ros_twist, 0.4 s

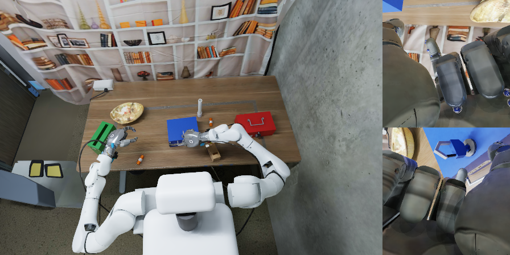R 427 -34 145, 69 11 -71, 5 -99 -10, 37, tips -57 -137 236, -55 -182 235, -27 -142 137, -6 -143 132, 16 -145 129. L 455 292 191, 32 -62 -71, 94 29 16, 34, tips -49 148 227, -48 191 228, -21 153 127, 0 156 123, 20 157 118. Camera -143 -14 1345, 47 -3 -88, -8 -100 -1

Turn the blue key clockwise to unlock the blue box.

right_twist: {linear: {x: -0.001, y: 0.015, z: 0.003}, angular: {x: -0.13, y: -0.11, z: 0.03}}
right_gripper: {position: 0.040}
right_thumb: {thumb_x: 0.000, thumb_y: 0.000, thumb_z: 0.000}
right_index: {index_x: 0.000, index_y: 0.000, index_z: 0.000}
right_middle: {middle_x: 0.000, middle_y: 0.000, middle_z: 0.000}
right_ring: {ring_x: 0.000, ring_y: 0.000, ring_z: 0.000}
right_little: {little_x: 0.000, little_y: 0.000, little_z: 0.000}
left_twist: {linear: {x: 0.002, y: 0.026, z: -0.015}, angular: {x: -0.13, y: 0.08, z: 0.10}}
left_gripper: {position: 0.036}
left_thumb: {thumb_x: 0.000, thumb_y: 0.000, thumb_z: 0.000}
left_index: {index_x: 0.000, index_y: 0.000, index_z: 0.000}
left_middle: {middle_x: 0.000, middle_y: 0.000, middle_z: 0.000}
left_ring: {ring_x: 0.000, ring_y: 0.000, ring_z: 0.000}
left_little: {little_x: 0.000, little_y: 0.000, little_z: 0.000}
